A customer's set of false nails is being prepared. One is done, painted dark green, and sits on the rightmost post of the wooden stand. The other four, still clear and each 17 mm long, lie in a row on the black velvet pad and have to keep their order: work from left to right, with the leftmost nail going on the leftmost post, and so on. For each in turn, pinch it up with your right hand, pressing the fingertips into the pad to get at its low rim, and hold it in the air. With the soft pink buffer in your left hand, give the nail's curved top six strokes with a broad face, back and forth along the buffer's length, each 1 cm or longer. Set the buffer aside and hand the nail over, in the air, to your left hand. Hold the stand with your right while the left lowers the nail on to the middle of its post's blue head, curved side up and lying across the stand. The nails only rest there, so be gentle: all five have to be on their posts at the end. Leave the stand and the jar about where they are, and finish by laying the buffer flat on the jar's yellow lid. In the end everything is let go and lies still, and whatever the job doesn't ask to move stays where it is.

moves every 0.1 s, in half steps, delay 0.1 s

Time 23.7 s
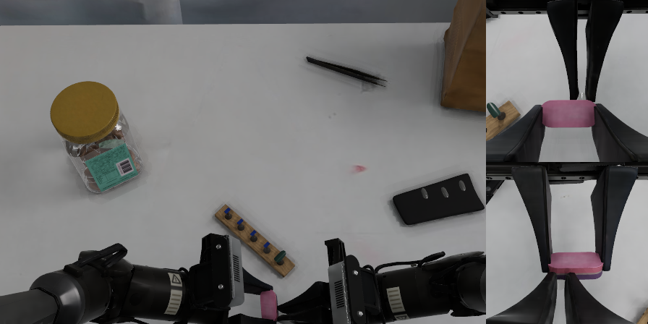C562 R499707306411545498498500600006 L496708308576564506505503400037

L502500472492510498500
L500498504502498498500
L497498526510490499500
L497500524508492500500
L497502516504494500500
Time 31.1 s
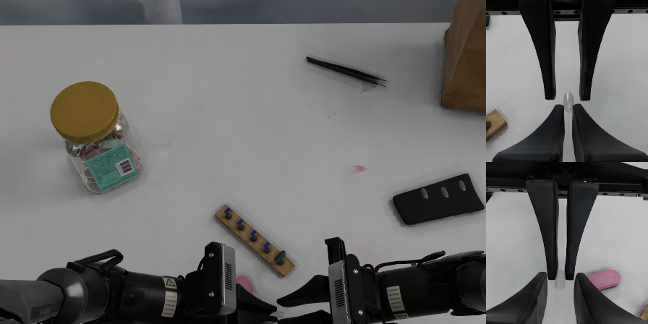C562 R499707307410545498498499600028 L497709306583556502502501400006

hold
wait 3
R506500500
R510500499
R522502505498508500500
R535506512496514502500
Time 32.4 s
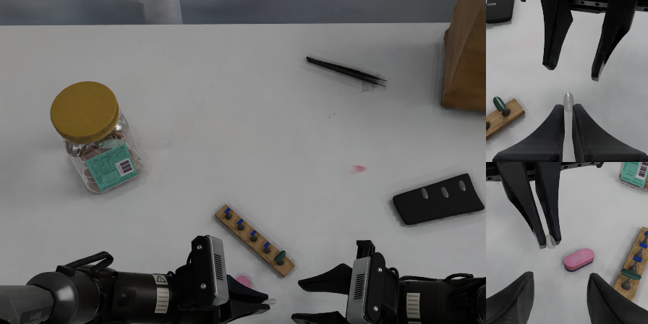C562 R505708312411542521525506597038 L493709312581556514516502401006

R505534558498554494500 L448508601498436508500
R503544554497550490500 L451510597496440508500
R501550548497548486500 L455510595496444508500
R498554540497544484500 L463510588494452506500
R496552534497542484500 L468514578492458506500
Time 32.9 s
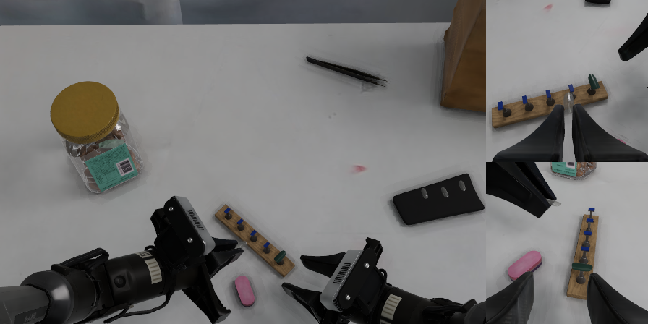C562 R504713323425544550557504582038 L485710331566560544554502416006

R497538524497528490500 L476522563490466505500
R501524516498516494500 L481528553488470505500
R502516508496506496500 L490532541492480504500
R500512504 L496532530494490504500
R500512502 L499524516
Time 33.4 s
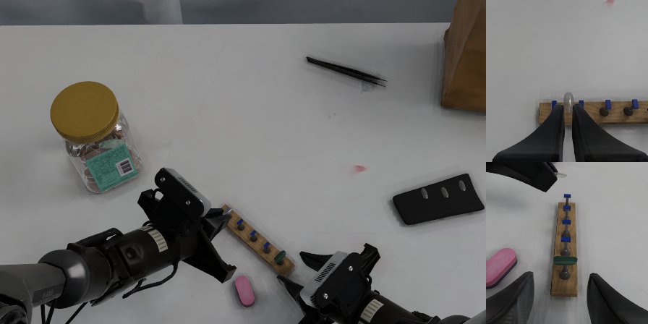C562 R504718326436547561569501572038 L481713342554564554571499430006

R500512502 L500514508
R500510502 L498508504
R500508500 L500506504
R500504500 L500506502
L500504502
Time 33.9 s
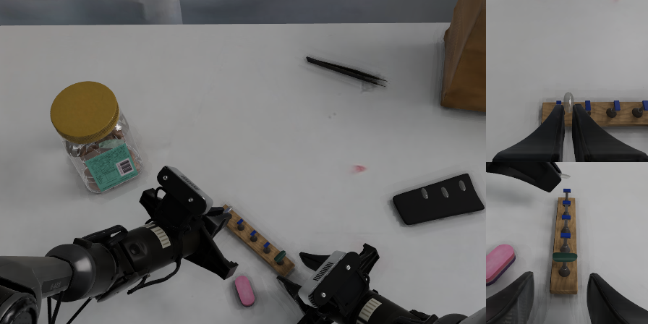C562 R504719326436548560569501572038 L481715344553565554572499430006

L498504502
hold
hold
hold
hold
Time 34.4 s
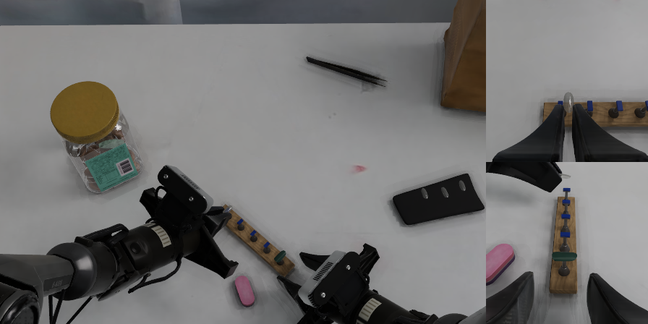C562 R504719326436548560569501572038 L481716344553565554572499430006

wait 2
R498508504 L500506504
R496512508 L500510506
R494510508 L500508506
R494508508 L500506508
R494508508 L501506510
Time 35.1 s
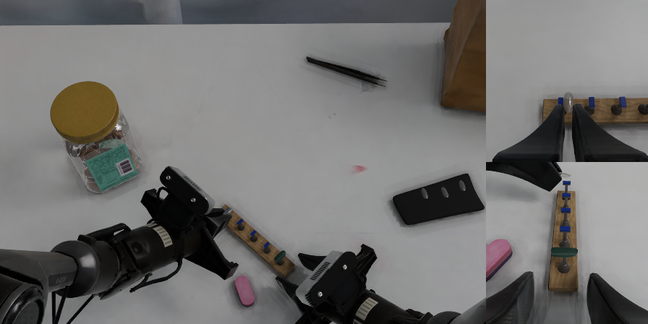C562 R503722327437550560569502572038 L480718344552567553571500430006

R496508508 L501506510
R496506508 L502500508
R496504508 L502496506
R496500506 L500494506
R498496506 L500494506
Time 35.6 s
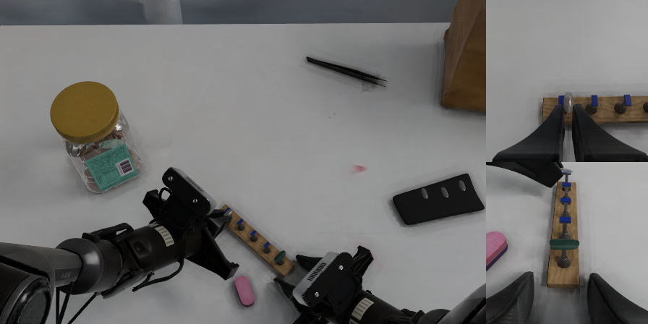C562 R503725327437550559569502572038 L481720345552567553571500430006

R498492506 L500492506
R498492504 L502492506
R498492504 L502494504
R500492504 L500496502
R500494504
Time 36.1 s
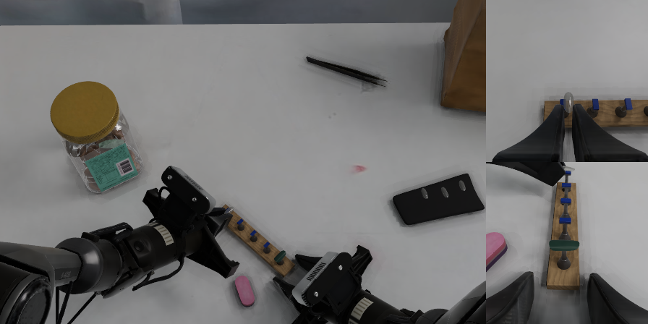C562 R502725328437550559569502572038 L481719345553566553571499430006

R500496502
hold
hold
hold
R500500500500500500482 L498504502
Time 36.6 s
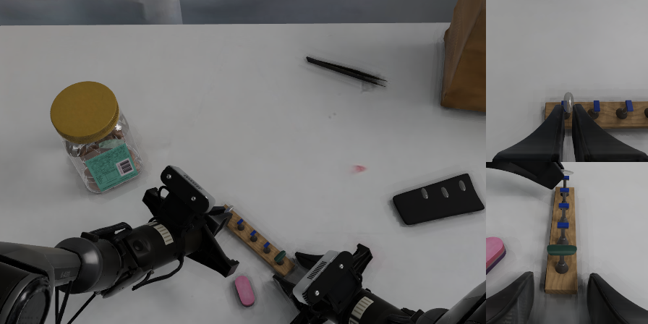C562 R502724328437549560569502572038 L481719345553566554572499430006

R500500500500500500482 L494506504
R500500500500500500491 L496506504
L498504502
hold
hold
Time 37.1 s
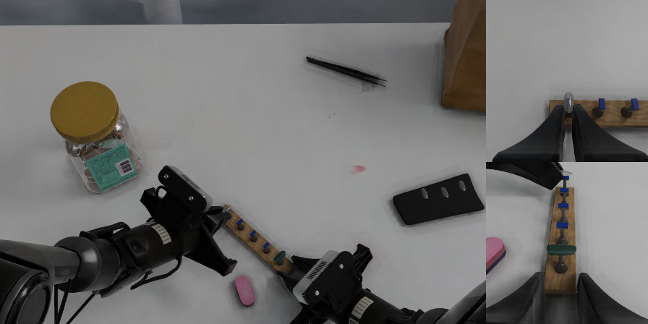C562 R502724328437549560569502572024 L480720346553566554572499431006

R500500500500500500507
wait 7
L500502500
L500504500
L500504500
L500504500
hold
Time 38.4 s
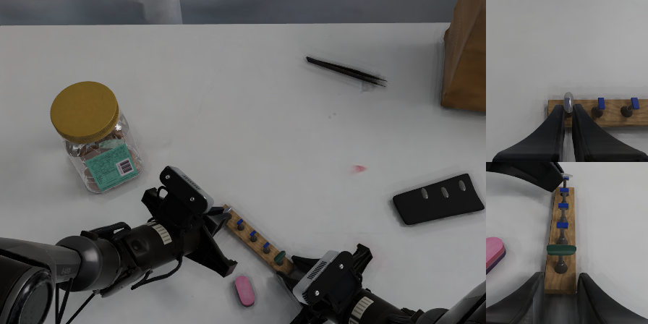C562 R502724328437549560569502572024 L480720346553566553571499430006

hold
hold
hold
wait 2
L498502500500498500514
L500502500500498500511
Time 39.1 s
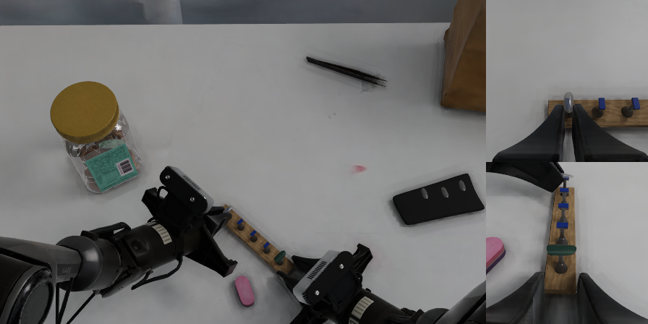C562 R502724328437549560570502572024 L480720346553565554571499430009

hold
hold
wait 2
L498496496
L498492492500502500500
L491486486
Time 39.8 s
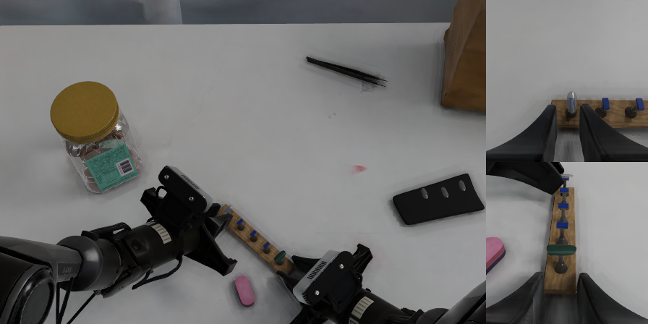C562 R502724328437549560570502572024 L480721346553565554572500431017

L485478483
L487480487
L492488492
L496496494
L496498496
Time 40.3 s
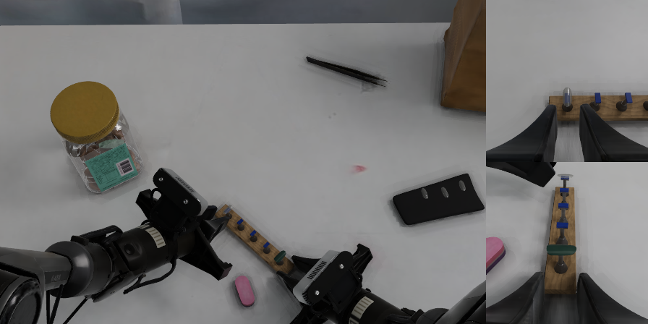C562 R502724328437549560570502572024 L479718344554565554571499430017

L496498496
L496498498
L496498498
L496500498
hold
hold
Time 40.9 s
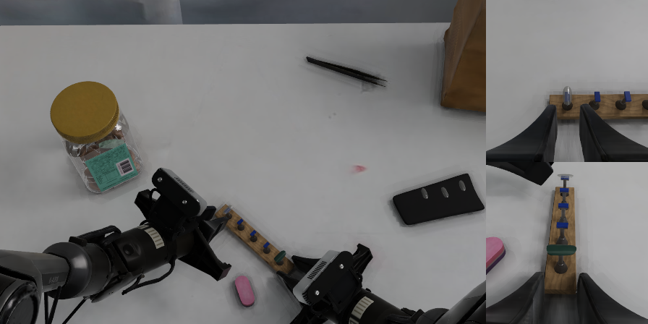C562 R502724328437549560570502572024 L478717344554565554571500430017

hold
hold
R500500500500500500514 L499492484500504500537
R500500500500500500511 L498484468502508500537
R518488495500500500505 L509486447502522502522
R533476488 L520490435504534502500
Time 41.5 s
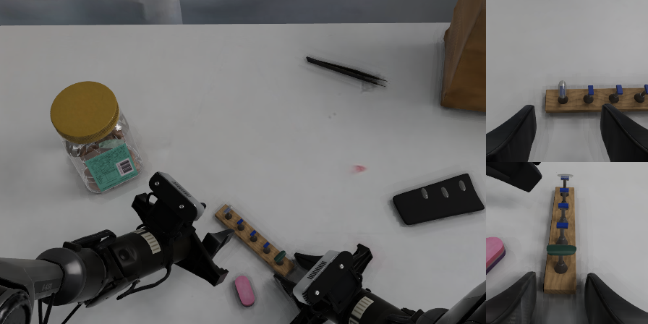C562 R503724328437549560570502572035 L478716341554565553570500428052

R562468498500510500500 L536496422502546502500
R579462510500520500500 L545496415502552500500
R598464531502532500500 L546504419500552500500
R611466546502540500500 L544512425496550500500
R624472559502544500500 L535524444496538498500
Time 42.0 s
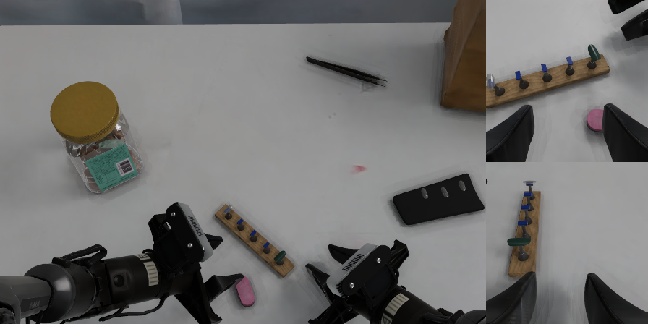C562 R516718330444548567577502564035 L483716326566567534544502410053

R628478567500546500500 L528534458494528498500
R622486563500544498500 L519526477496516498500
R614492560500542498500 L515512487498510498500
R597496555500538500500 L512504493500506498500
R587496555500534500500 L512500495
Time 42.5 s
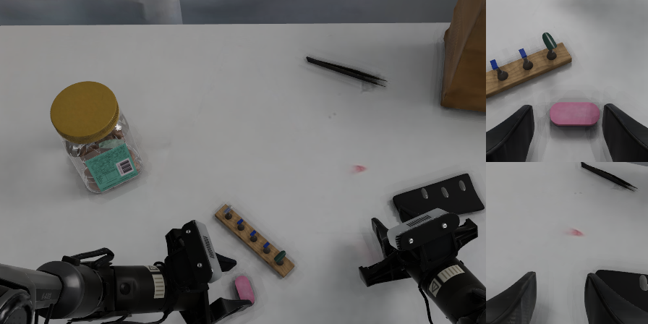C562 R540714344467546582593501537035 L486720320569568523533499405053

R575506548498528500500 L512500495
R566518542496524498500 L512500495
R548532531494514498500 L510500497
R531538524494508498500 L506500502
R517528513496504498500 L502498502
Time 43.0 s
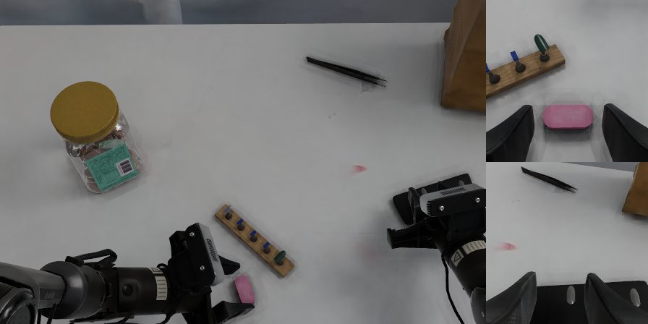C562 R553715354481546587598502520035 L487721319570568522531499405053

R504514506
hold
hold
hold
hold
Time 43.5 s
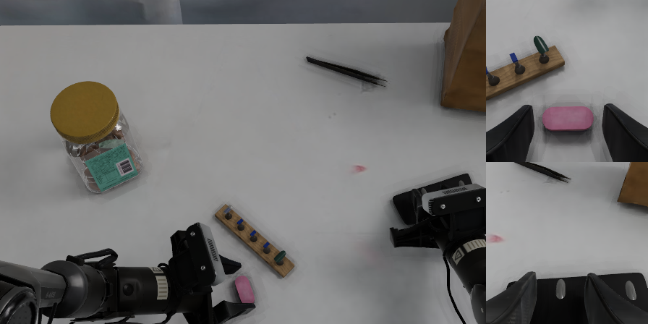C562 R555718355483547587598501519035 L487721319570568522530499405053

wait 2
R500500500500500500485 L502504502
R500502502500500500485 L504510502
R500510502500500500493 L504514502500498500500
R500516500 L502516502500494500500
R500518500 L502516500
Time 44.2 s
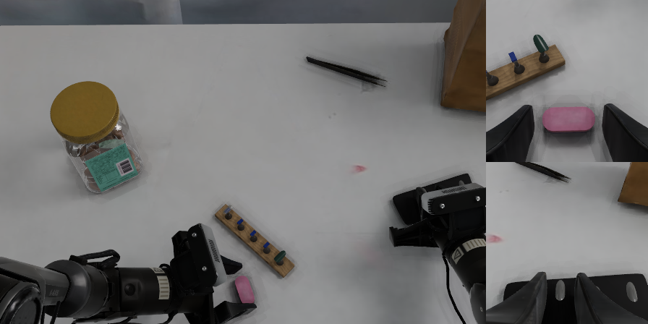C562 R555719355483547587598501519020 L487722320570567522530500405053

R500518500 L500516498
R500516498 L498516494
R500514498 L498516492
R500514496 L497512490
R500516494 L497510490
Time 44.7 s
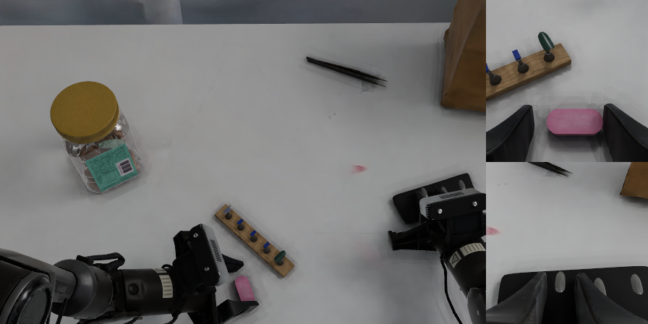C562 R555722355483546587598501519020 L488723321570567524532501405053

R500514494 L497508490
R502510494 L497508490
R502510494 L497508490
R502510494 L497508490
R502510494 L498506492
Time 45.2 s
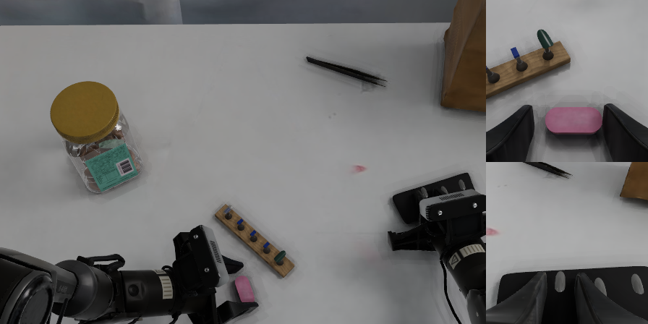C562 R555722355482545588598501519020 L488724320570567524532500405053

R500510494 L500504496
R500510494
R502510494
R500510494
R500508494
R500508494
R500508494
R500506496
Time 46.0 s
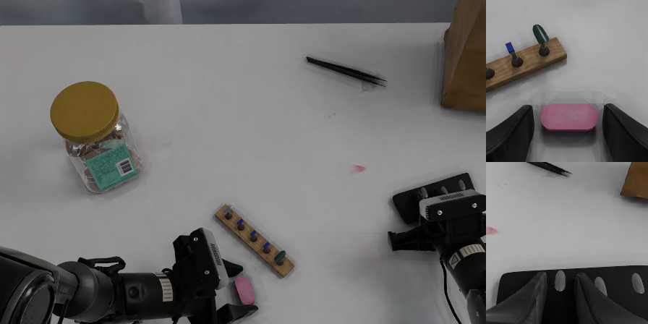C562 R555722355482545588598501519020 L488725319570568524533499405053

R500506496
R500506496
R502504496
R502504496
R502504498
hold
hold
R500502498498500500487 L500500500500500500480
R500502498500500500487 L500500500500500500480
R500502498500500500495 L500500500500500500490
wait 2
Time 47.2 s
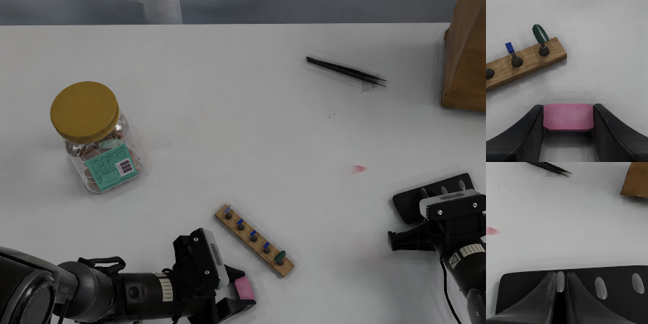C562 R555722355482545587598501519006 L488725319570568524532499405036

hold
L500500500500500500507
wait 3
R500486506504500500500 L500494500
R499472512508500502500 L500490500
R499460512510500501500 L498470496502504496500
R498448508512500503500 L497450490506508492500
R500442508514500503500 L494434472509516483500
R499436512518500503500 L492426456511520475500
R484434505518494505500 L495428442509526473500
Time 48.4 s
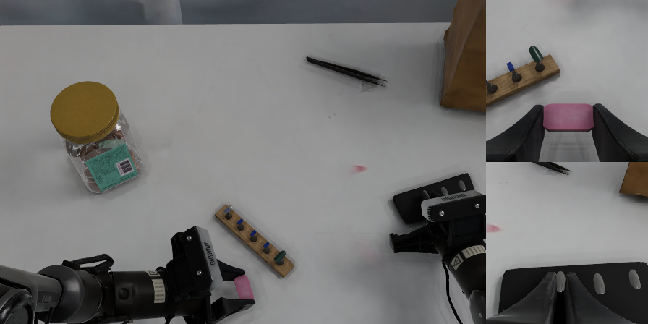C562 R555721354482547587598501519006 L488717317575562522528500404036

R468434494516488505500 L496432434507530474500
R449440477514474507500 L513446445505534478500
R436444466513464509500 L526460456505538482500
R419444452511452511500 L521476477503526488500
R407442443509446514500 L512488491502514494500
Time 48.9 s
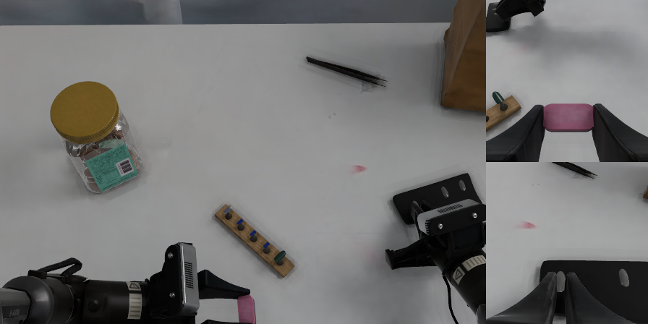C562 R548718347470547583595504532006 L490706307588548507507501400036

R400444436509440514500 L504496496500506498500
R396446428509434514500
R396448426509432512500
R398448424509430512500
R400452426511430509500
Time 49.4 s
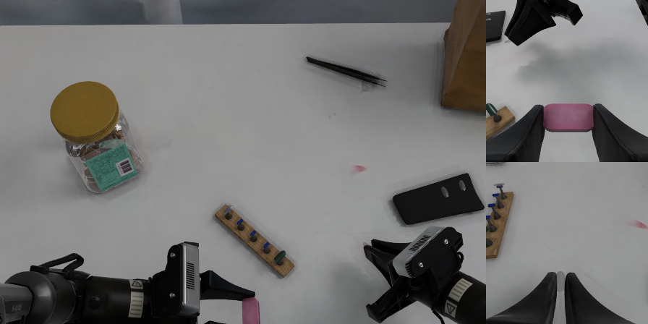C562 R529714330435548560572512568006 L490705306589546504504501400036

R402452429514428507500
R402450437518428507500
R406450439518430505500
R415454447520434505500
R421458450520438505500
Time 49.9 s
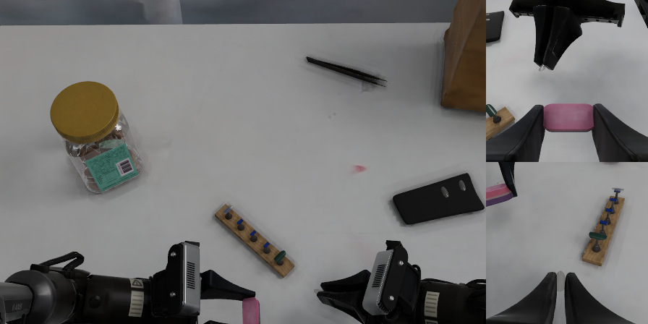C562 R513712315416547527536511593006 L491705306589546503503501400036

R430460462520444505500
R436466470520450505500
R457470482514468505500
R476470493510482507500
R486472501506492508500
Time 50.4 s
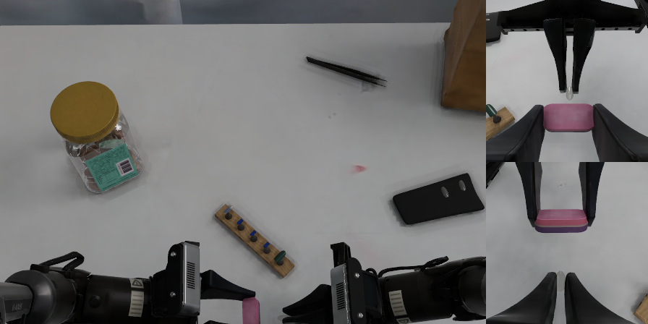C562 R501710306412548499500502600006 L491705306589546503503501400036

R488472505507496510500
R488470507507496510500
R488470505507496510500
R488472505505496510500
R490476501504496508500
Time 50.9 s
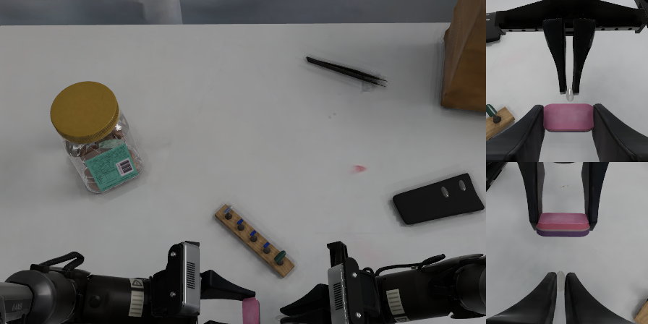C562 R500710306412547499499501600006 L491705306589546503503501400036

R494482500502498506500
R498488498
R498494498
hold
hold
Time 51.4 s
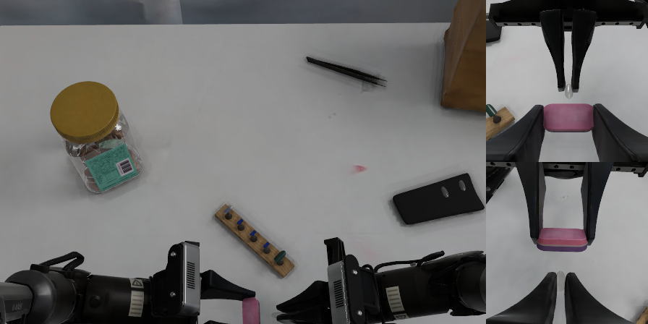C562 R499707306411545498498499600006 L491705306589546503503501400036

hold
L512502501502500496500
L526504501502500492500
L530504502502500492500
L526500507502498494500
L518500507
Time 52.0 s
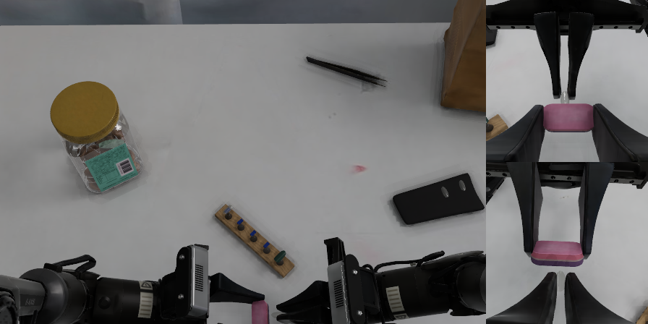C562 R499707306411545498498499600006 L494706305590543502502500400036

L510502505
L506502504
L504500504
L502500504
L502500504
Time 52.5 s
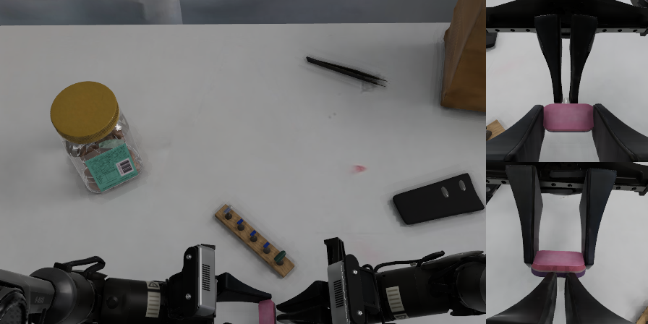C562 R499707306411545498498499600006 L496706306590543502503500400036

L502498504
hold
hold
hold
hold
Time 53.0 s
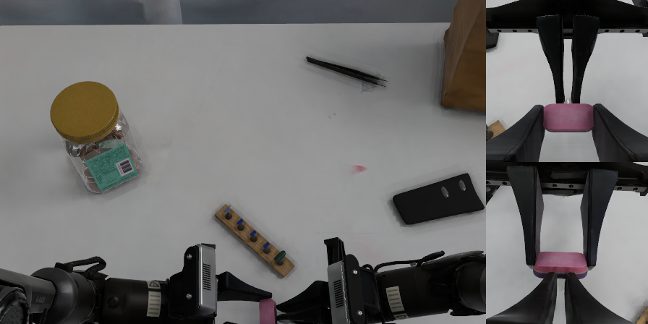C562 R499707306411545498498499600006 L496706306590543503503501400036

L502502500
L504506502
L503506510502496502500
L499504520504490502500
L497504518502492502500
L497504512502494502500
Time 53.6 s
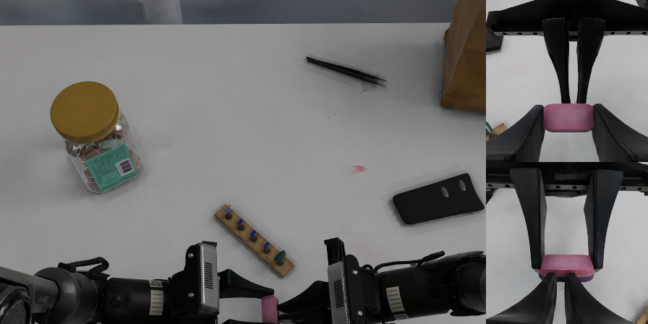C562 R499707306411545498498499600006 L497706307591542505505502400036

L497506484496506504500
L498508462492516504500
L498508464492516504500
L499504474494512502500
L496504506500496502500
